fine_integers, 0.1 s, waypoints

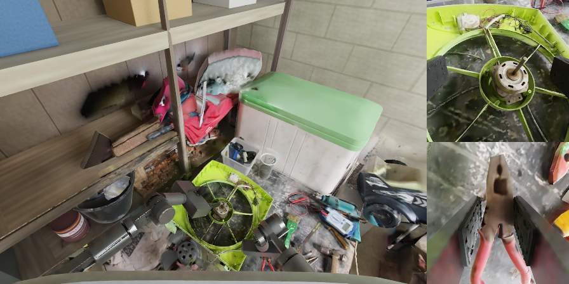R 388 -243 38, 13 -28 -95, -16 -95 26, 27. L 576 9 213, 46 -62 -64, -80 -60 0, 94. Base. Camera 58 2 1023, 74 0 -67, 0 -100 1
38843,-24251,3786,28501,-1990,2224,2671,57574,862,21293,22741,-11342,10699,9400,0,0,0

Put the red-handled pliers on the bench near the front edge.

38843,-24251,3386,28492,-2010,2214,0,57648,960,21339,22777,-11366,10695,9400,0,0,-1
